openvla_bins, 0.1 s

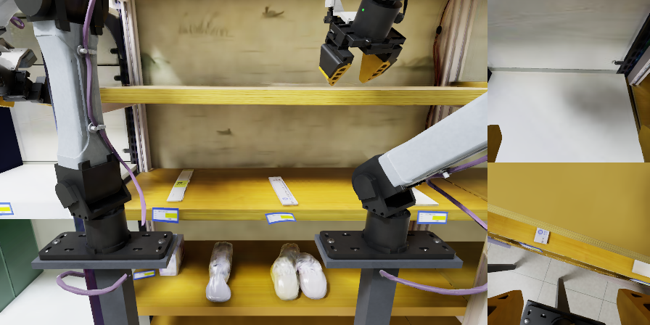R 191 -157 517, -11 63 77, 95 -16 26, 61. L -504 -144 670, -1 27 96, 100 -1 1, 93. Camera 293, 0 -96 -29

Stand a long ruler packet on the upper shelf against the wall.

117 127 129 132 125 128 165 128 128 128 128 128 128 255
